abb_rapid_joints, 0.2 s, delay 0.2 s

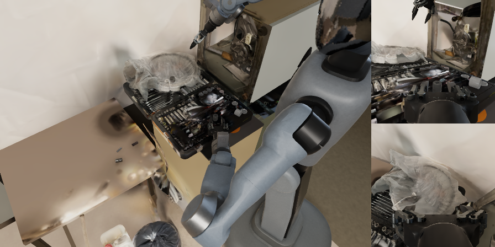R joints -108 -54 66 91 147 -28 24, 656 -213 224, 54 9 -84, 14 -99 -1, 103. L joints 35 -31 53 -113 -38 -19 -14, 374 -12 35, 61 -77 -18, -79 -62 -1, 46. Camera -38 734 941, 42 -52 -75, -78 -62 -1
T_ROB_R: MoveAbsJ [-108.5,-54.4,65.6,90.5,146.9,-27.9,23.9], vmax, fine, tool0;
T_ROB_R: g_MoveTo 103.2;
T_ROB_L: MoveAbsJ [34.7,-31.4,52.9,-112.9,-37.7,-18.7,-14.4], vmax, fine, tool0;
T_ROB_L: g_MoveTo 45.7;

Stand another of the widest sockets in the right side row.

T_ROB_L: MoveAbsJ [34.3,-35.2,52.9,-109.1,-37.6,-18.2,-14.1], vmax, fine, tool0;
T_ROB_L: g_MoveTo 39.2;
